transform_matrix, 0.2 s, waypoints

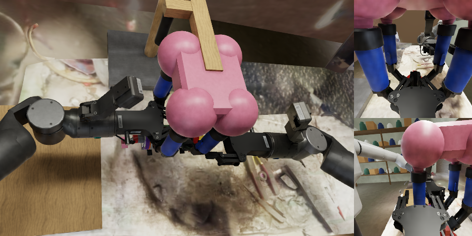R 341 -36 230, -2 99 14, 100 2 -4, 47. L 408 2 179, 5 -100 -5, -100 -5 0, 8. Camera 154 193 707, 43 -30 -85, -11 -95 28
right matrix: 0.047 0.999 -0.017 0.341 -0.139 0.023 0.990 -0.036 0.989 -0.044 0.140 0.230; gripper: 0.047
left matrix: 0.001 -0.999 0.050 0.408 -0.047 -0.050 -0.998 0.002 0.999 -0.002 -0.047 0.179; gripper: 0.008

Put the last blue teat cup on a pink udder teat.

right matrix: 0.047 0.999 -0.018 0.341 -0.140 0.025 0.990 -0.036 0.989 -0.044 0.141 0.231
left matrix: 0.003 -0.999 0.046 0.407 -0.050 -0.046 -0.998 0.001 0.999 0.001 -0.050 0.171; gripper: 0.000
